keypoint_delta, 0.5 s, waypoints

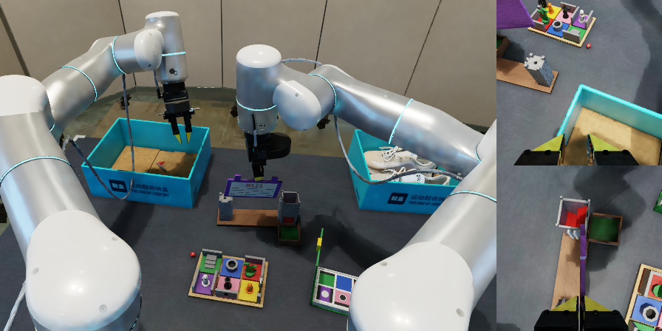R 49 679 718, 8 99 7, 14 6 -99, 5. L -185 683 892, 16 90 -40, -96 6 -26, 21. Camera 911, 2 66 75, 100 -4 0

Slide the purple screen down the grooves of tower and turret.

R486524548547494477540491487 L447529528484515544475522566
